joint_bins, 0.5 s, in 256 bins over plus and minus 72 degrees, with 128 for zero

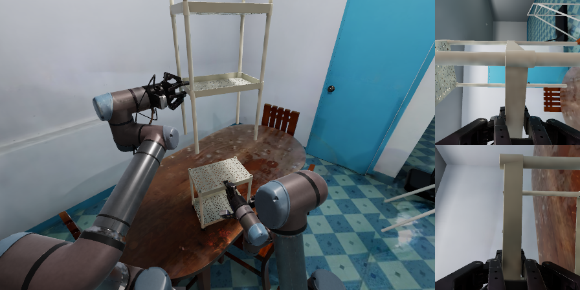R joints 117 -68 142 -254 -94 -90, 422 40 295, 92 40 0, 1 0 -100, 27. L joints 79 -109 93 -164 -126 -89, 443 194 788, 69 -73 0, 0 0 -100, 27. Camera -310 68 1005, 84 1 -54, 1 -100 -1

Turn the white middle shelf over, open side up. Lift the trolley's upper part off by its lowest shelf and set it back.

128 110 126 148 128 134 0 128 128 128 128 128 128 0
